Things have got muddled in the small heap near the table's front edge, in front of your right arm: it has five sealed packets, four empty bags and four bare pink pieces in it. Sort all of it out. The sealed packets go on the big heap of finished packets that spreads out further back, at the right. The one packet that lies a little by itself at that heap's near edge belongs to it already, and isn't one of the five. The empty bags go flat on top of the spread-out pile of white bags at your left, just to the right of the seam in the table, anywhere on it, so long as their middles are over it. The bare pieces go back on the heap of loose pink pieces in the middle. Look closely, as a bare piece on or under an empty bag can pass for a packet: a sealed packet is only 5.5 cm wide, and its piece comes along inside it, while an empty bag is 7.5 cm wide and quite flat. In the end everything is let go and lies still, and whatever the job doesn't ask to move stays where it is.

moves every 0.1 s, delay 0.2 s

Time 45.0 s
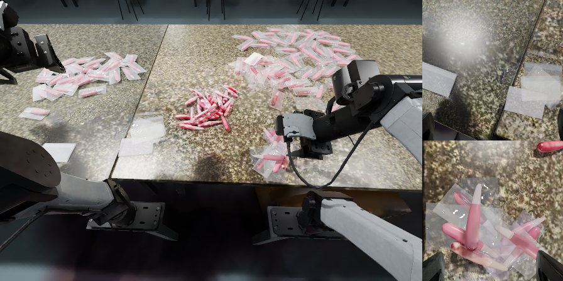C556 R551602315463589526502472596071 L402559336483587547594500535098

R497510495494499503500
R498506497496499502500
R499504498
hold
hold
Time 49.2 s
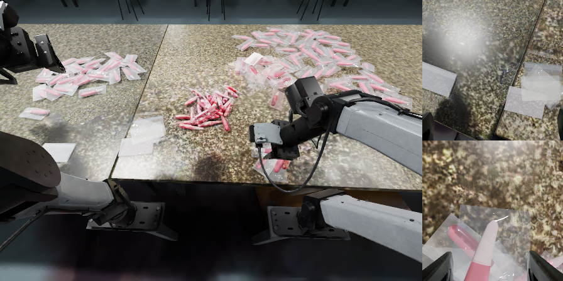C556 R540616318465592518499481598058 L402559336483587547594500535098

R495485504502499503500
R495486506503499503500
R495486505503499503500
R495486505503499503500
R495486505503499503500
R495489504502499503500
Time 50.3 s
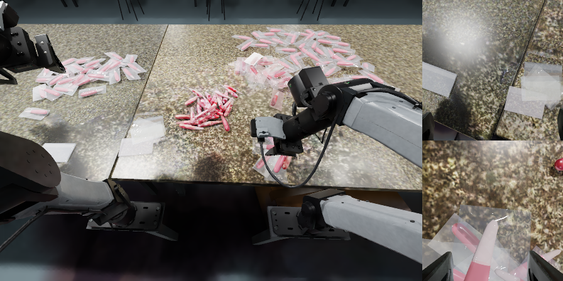C556 R539611318464591518499481598058 L402559336483587547594500535098

hold
hold
hold
R508501522498505500500
R515502544496511500500
R519501565496516503500
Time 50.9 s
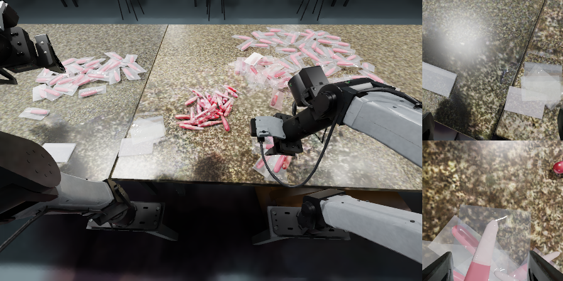C556 R539610319463591518499481598058 L402559336483587547594500535098

R520503572497519505500
R519499576499524508500
R518499575498528509500
R518500575497533511500
R518501576497537512500
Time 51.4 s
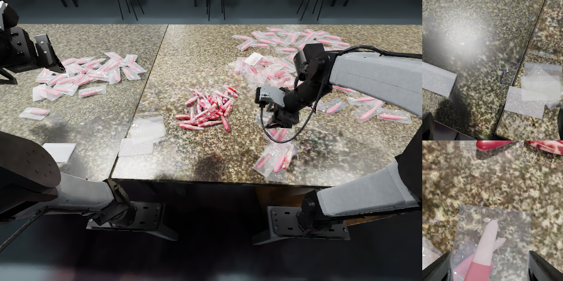C556 R547610350463590525525484595058 L402559336483587547594500535098

R519501577498540514500
R520501578498541515500
R522501580499541515500
R524500583499541515500
R527500586501540513500
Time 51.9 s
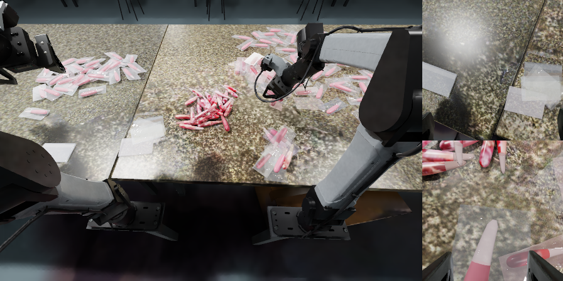C556 R552609381464583542562487578058 L402559336483587547594500535098

R531498590503539512500
R534504589504534510500
R536509587503529508500
R532529565498521505500
R526545543493514503500
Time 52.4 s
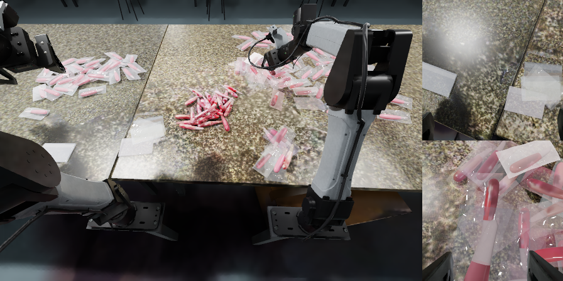C556 R559606419473574562589495546058 L402559336483587547594500535098

R519547525492509501500
R515540519496506500500
R513527511498505499500
R512518505498505499500
R512512502498505499521
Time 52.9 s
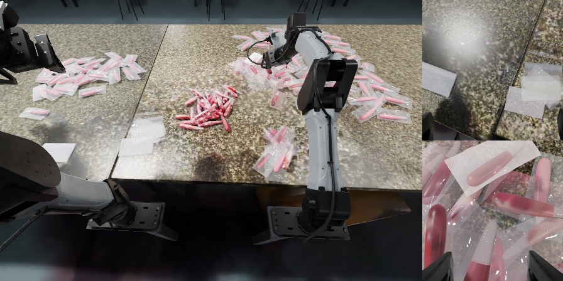C556 R564620435476577560593501536058 L402559336483587546594500535098

R512511502498505499521
R512513501498505499512
R512515501497505499500
R512516500497504499500
R512516500497504499500
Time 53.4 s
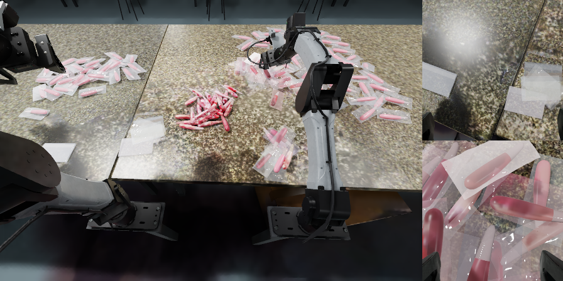C556 R564620436476576560593501536078 L402559336483587546594500535098

R511513500498504499500
R507508500499503499500
R503506499
R499503497
R499499499
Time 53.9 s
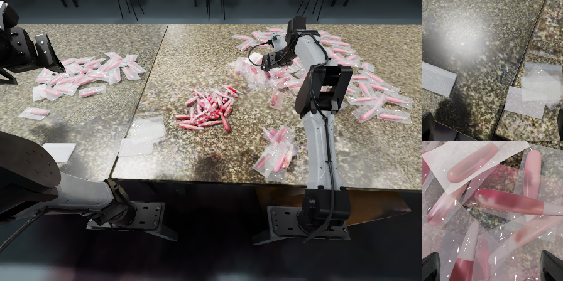C556 R568624436480578560595500532078 L402559336483587546594500535098

R499499499
R498496500
R498496500
R499496500
R499496500
